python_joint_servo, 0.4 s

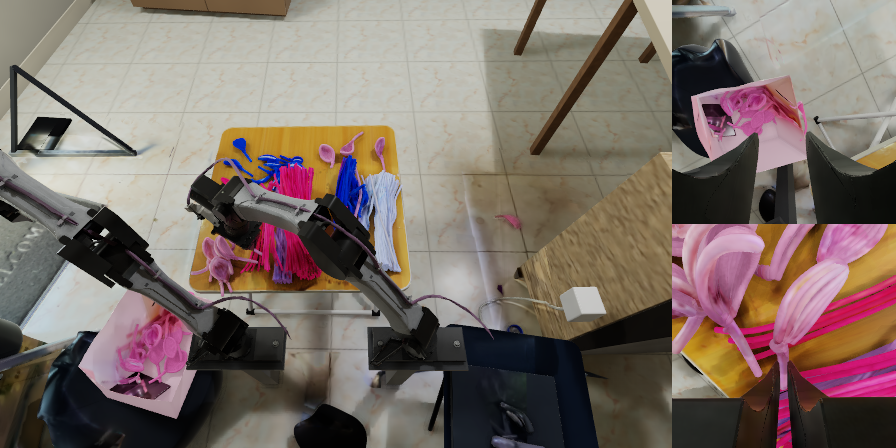R joints 60 133 115 -57 -1 -3, 240 205 57, 11 23 -97, 89 -45 0, 5. L joints 61 121 143 -81 1 1, 220 610 273, 25 44 -86, 87 -50 0, 35. Camera -187 -39 914, 50 2 -87, 0 -100 -2
right.servo_j([1.050, 2.328, 2.005, -0.995, -0.012, -0.061])
right.gripper.move(0.005)
left.servo_j([1.071, 2.117, 2.487, -1.409, 0.011, 0.018])
left.gripper.move(0.035)

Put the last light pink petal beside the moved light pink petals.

right.servo_j([1.042, 2.288, 2.147, -1.120, -0.017, -0.070])
right.gripper.move(0.001)
left.gripper.move(0.036)
